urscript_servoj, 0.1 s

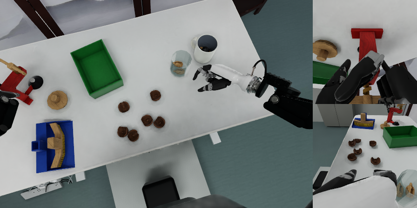R joints 38 -59 19 88 -57 -1 16, 404 -217 136, -7 88 -47, 100 8 0, 36, tips -18 136 187, -13 184 188, -25 143 149, -46 147 143, -68 151 138. L joints -85 23 48 -39 12 5 30, 575 428 91, 36 -33 -87, 70 72 1, 60, tips 43 106 189, 41 197 191, 49 130 148, 69 135 140, 89 138 129. Camera 191 -17 810, 26 -7 -96, -26 -96 0
servoj([0.6641, -1.0262, 0.3261, 1.5346, -0.9953, -0.0216, 0.2807]) # right
rq_move(158) # right
set_thumb([-0.018, 0.136, 0.187]) # right
set_index([-0.013, 0.184, 0.188]) # right
set_middle([-0.025, 0.143, 0.149]) # right
set_ring([-0.046, 0.147, 0.143]) # right
set_little([-0.068, 0.151, 0.138]) # right
servoj([-1.4887, 0.4080, 0.8382, -0.6773, 0.2092, 0.0879, 0.5176]) # left
rq_move(97) # left
set_thumb([0.043, 0.106, 0.189]) # left
set_index([0.041, 0.197, 0.191]) # left
set_middle([0.049, 0.130, 0.148]) # left
set_ring([0.069, 0.135, 0.140]) # left
set_little([0.089, 0.138, 0.129]) # left

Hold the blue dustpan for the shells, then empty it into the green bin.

rq_move(141) # right
set_thumb([-0.018, 0.137, 0.186]) # right
set_index([-0.013, 0.184, 0.189]) # right
servoj([-1.4932, 0.4130, 0.8354, -0.6835, 0.2100, 0.0985, 0.5136]) # left
rq_move(82) # left
set_thumb([0.043, 0.107, 0.189]) # left
set_index([0.042, 0.196, 0.191]) # left
